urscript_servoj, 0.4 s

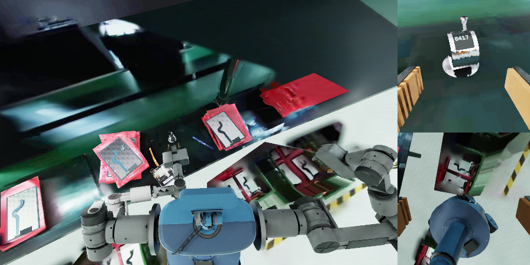R joints 65 9 -113 -57 -130 -92, 213 -489 374, 26 2 -96, -67 -72 -19, 68. L joints 48 84 -83 25 87 -100, 478 161 60, 91 16 -38, 17 -98 0, 54. Camera -81 23 1202, 49 -1 -87, -4 -100 -1
servoj([1.1364, 0.1525, -1.9707, -1.0001, -2.2701, -1.6062]) # right
rq_move(0) # right
servoj([0.8333, 1.4665, -1.4440, 0.4282, 1.5232, -1.7366]) # left
rq_move(54) # left

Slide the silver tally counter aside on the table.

servoj([0.7959, 1.4955, -1.3447, 0.3889, 1.4792, -1.7658]) # left
rq_move(38) # left
